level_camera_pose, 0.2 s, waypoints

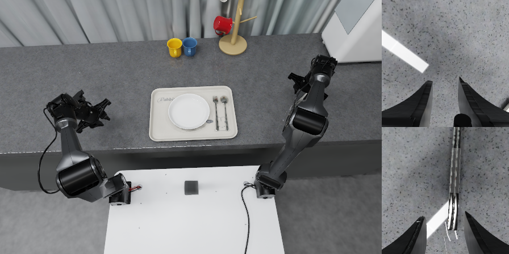R 463 769 552, 13 98 18, 72 3 -70, 35. L -370 758 424, 16 95 26, 72 -29 63, 29. Camera 840, -2 89 46, 100 2 0
R616692388513598518572503430035 L408689356516595526572471563029

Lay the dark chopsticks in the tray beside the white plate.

R619691390515597521570505429035 L407689356516595526572471563030
